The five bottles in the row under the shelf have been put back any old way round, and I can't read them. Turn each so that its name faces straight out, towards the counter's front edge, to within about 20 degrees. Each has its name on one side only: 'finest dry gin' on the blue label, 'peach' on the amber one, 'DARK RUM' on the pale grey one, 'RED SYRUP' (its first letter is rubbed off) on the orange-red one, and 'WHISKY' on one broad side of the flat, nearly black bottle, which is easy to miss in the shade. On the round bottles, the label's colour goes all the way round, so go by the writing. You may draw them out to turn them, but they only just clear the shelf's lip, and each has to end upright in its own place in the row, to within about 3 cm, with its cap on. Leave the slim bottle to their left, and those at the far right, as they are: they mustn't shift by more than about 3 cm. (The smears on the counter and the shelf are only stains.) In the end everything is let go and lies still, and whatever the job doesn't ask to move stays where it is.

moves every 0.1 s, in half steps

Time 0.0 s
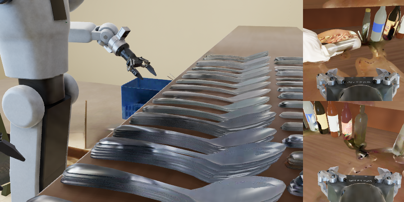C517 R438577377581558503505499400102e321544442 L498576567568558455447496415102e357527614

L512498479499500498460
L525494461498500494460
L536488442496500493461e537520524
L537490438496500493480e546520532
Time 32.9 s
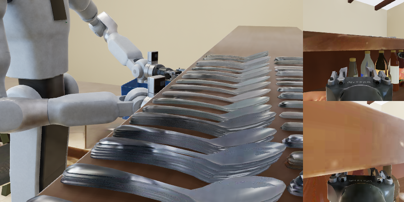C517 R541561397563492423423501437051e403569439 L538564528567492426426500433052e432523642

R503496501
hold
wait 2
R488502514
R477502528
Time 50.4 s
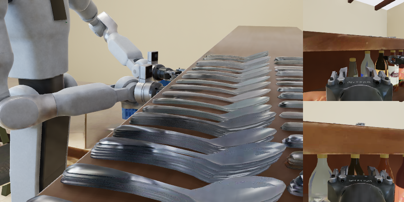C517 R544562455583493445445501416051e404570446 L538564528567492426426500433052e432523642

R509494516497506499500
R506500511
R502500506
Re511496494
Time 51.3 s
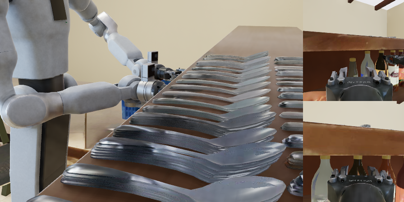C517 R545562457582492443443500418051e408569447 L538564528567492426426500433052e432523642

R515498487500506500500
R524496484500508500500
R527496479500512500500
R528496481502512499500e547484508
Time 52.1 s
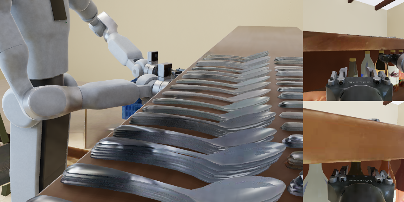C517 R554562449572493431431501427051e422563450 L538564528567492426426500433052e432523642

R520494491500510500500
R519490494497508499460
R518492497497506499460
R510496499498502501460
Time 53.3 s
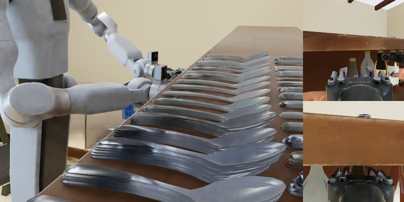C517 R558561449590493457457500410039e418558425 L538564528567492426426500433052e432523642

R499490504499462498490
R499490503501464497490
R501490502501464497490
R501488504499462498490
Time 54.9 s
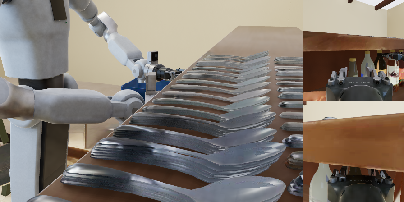C517 R559560449600492499499500400052e406549404 L538564528567492426426500433052e432523642

R498502507502536499500e514550571
R499504503503536501500
R500504500503536501500
R500504500503528501460
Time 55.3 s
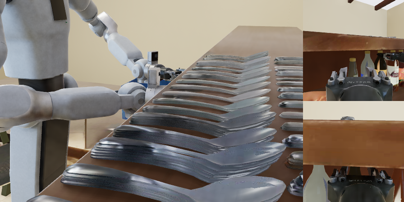C517 R558560449595491470470501405046e411558419 L538564528567492426426500433052e432523642

R501504504501520502460
R501504496500512500460
R502506499500504500464
R501502497501492502464
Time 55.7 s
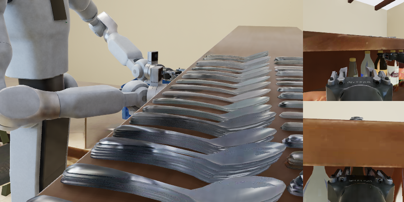C517 R559560450593491465465501406036e413559422 L538564528567492426426500433052e432523642

R502498499501484502464
R499496496501474502490
R499498498500466500490
R499498496500464500490
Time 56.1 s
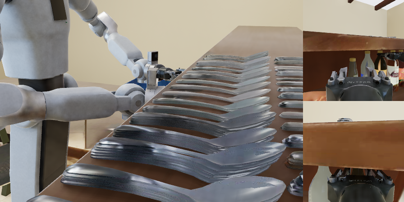C517 R559560451598492483483501402036e408556413 L538564528567492426426500433052e432523642

R499498496498464501490e467474449
R499498496498464501490e472474456
R500498492500466500490
R501498491499466498490
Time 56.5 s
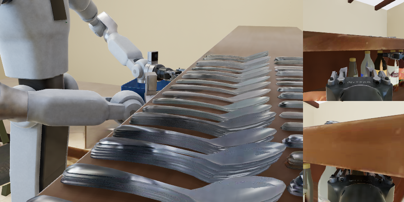C517 R558560453599492515515501401036e403549403 L538564528567492426426500433052e432523642

R501498489499466498490
R500504485498474501490
R501508483498484501490
R500508485498492501490
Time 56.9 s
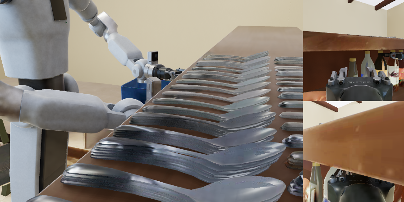C517 R557560453594491533533501406036e403545398 L538564528567492426426500433052e432523642

R502508487498498501517
R501508489500502500517
R501508491501502502514
R499504498
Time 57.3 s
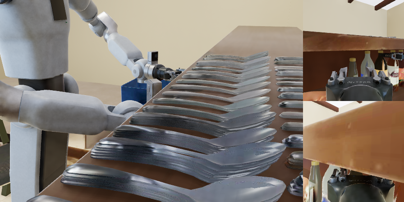C517 R557561452594492533533501406051e403544398 L538564528567492426426500433052e432523642

hold
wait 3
R481502493
R460502485
R443508478500504500500
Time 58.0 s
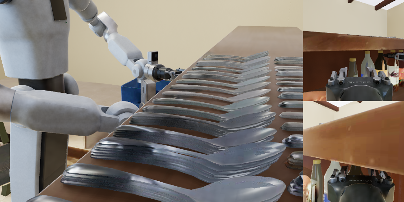C517 R552561449594492532532501405051e398543396 L538564528567492426426500433052e432523642

R435506474
R454504487
R459502483500504500500e456498493
R448500481e445496492
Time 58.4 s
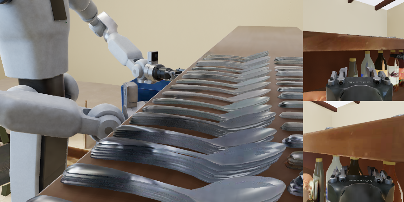C517 R542562445595492530530500405051e389541392 L538564528567492426426500433052e432523642

R440508477500504500500
R447506477
R453502483500504500500
R457502482
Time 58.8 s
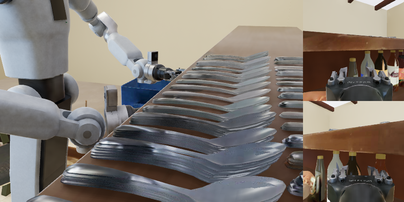C517 R532563441596492527528500404051e379538390 L538564528567492426426500433052e432523642

R458502488500502500500
R464504484500504500500
R467502487e466494500
R469502489500504500500e467496502
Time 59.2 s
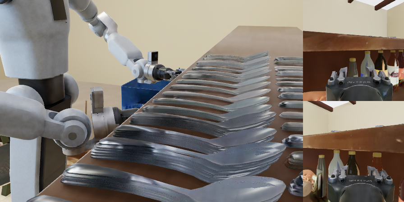C517 R525563438596492525525500403051e373535388 L538564528567492426426500433052e432523642

R471502488
R472502492500504500500
R477502488
R479502494500504500500
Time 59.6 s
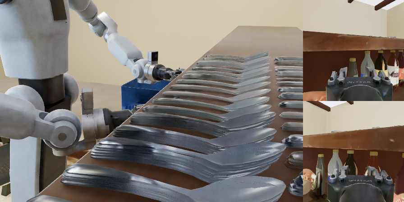C517 R519564436597492522522500403051e369533388 L538564528567492426426500433052e432523642

R488500495
R489498499
R490498495500502500500
R489502493e483506507
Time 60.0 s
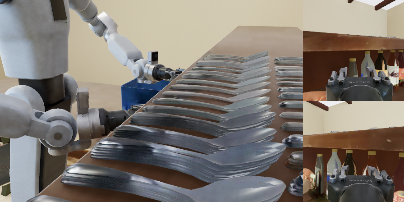C517 R517564435598492521521500402051e367532387 L538564528567492426426500433052e432523642

R493500498e487510511
R493500498
R491500499502502499500
R491500497
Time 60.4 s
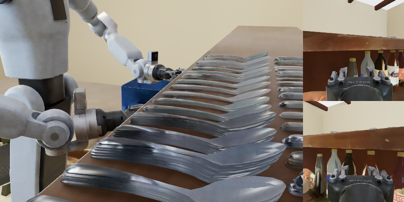C517 R516564434598492520520501402051e365532388 L538564528567492426426500433052e432523642

R493500498
hold
hold
hold
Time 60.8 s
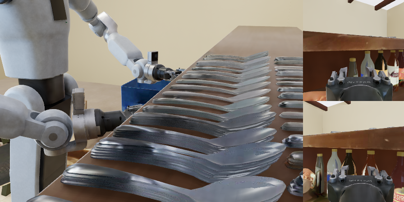C517 R515564434598492520520501402051e364532388 L538564528567492426426500433052e432523642

hold
hold
hold
hold
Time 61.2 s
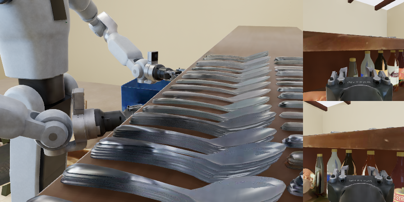C517 R515564434598492520520501402051e364532388 L538564528567492426426500433052e432523642

hold
hold
hold
hold
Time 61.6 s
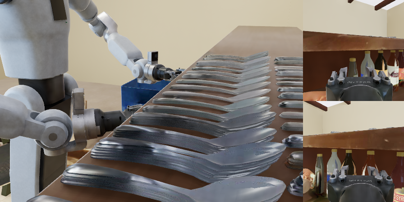C517 R515564434598492520520501402051e364532388 L538564528567492426426500433052e432523642

hold
hold
hold
hold
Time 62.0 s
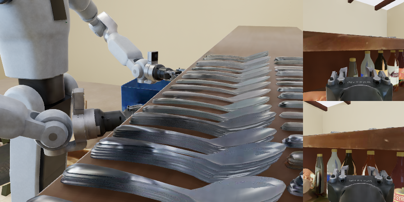C517 R515564434598492520520501402051e364532388 L538564528567492426426500433052e432523642

done
